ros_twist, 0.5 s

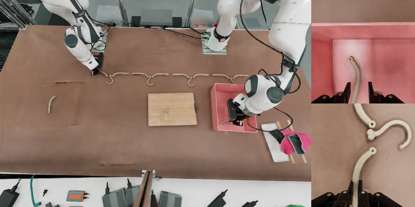R 282 -419 25, -9 0 -100, 100 -2 -9, 12. L 645 522 67, 6 -1 -100, -100 5 -6, 35. Camera 839 27 932, -32 0 -95, -1 100 0

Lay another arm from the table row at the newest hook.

right_twist: {linear: {x: 0.000, y: 0.000, z: 0.000}, angular: {x: 0.00, y: 0.00, z: 0.00}}
right_gripper: {position: 0.000}
left_twist: {linear: {x: 0.004, y: 0.009, z: -0.026}, angular: {x: -0.01, y: 0.00, z: -0.01}}
left_gripper: {position: 0.036}
